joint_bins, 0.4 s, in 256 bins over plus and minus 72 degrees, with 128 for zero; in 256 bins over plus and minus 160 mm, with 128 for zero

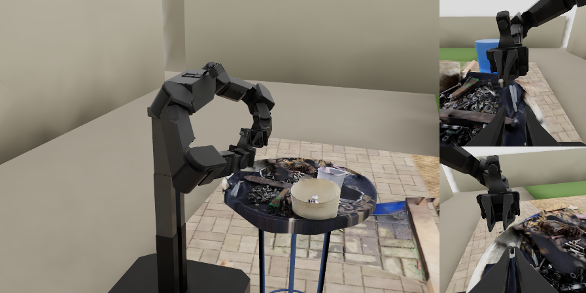R joints -57 55 98 -128 -56 6 -9, 353 -25 130, 9 99 -9, 99 -10 -8, 6. L joints 43 -59 -79 123 47 -26 11, 333 51 128, -5 -100 -3, -100 5 0, 22. Torso joints 60. Base. Camera 799 -1735 790, -30 89 -34, 95 31 0

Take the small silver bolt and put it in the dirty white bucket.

119 133 127 128 105 131 144 5 138 130 129 118 133 115 122 60 128 128 128 128
